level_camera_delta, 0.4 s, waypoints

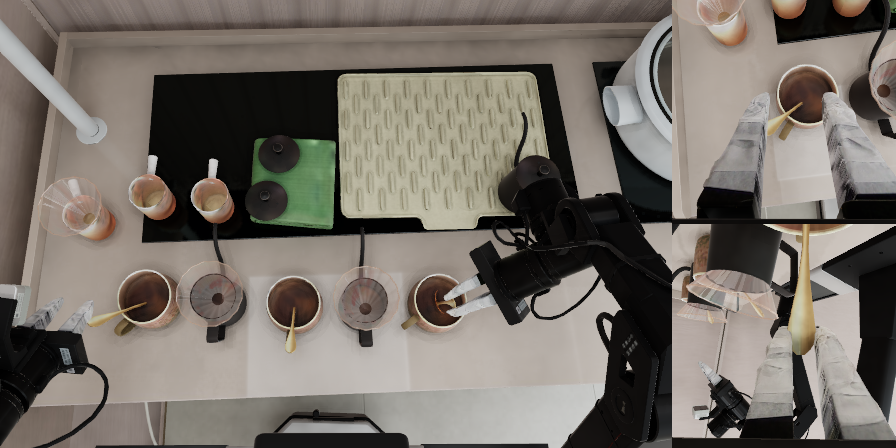R 182 714 106, -67 70 -26, 46 13 -88, 17. L -323 630 85, 6 67 74, 100 0 -9, 33. Camera 853, 1 95 30, 100 -1 0

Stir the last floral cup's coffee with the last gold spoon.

R478501508501500501483 L500500500500500500501
